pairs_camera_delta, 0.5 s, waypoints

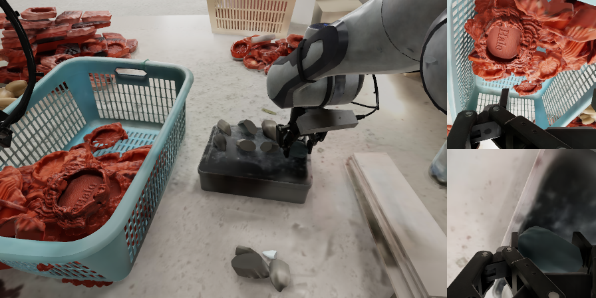R 204 8 853, 0 75 66, -97 15 -17, 62. L -348 -8 434, -3 35 94, -100 5 -5, 88. Camera 672, 0 -75 -66

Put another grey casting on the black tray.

R: position x=+0 y=+0 z=+0 rotation rx=+0.0 ry=-0.2 rz=-0.2 grip=+25
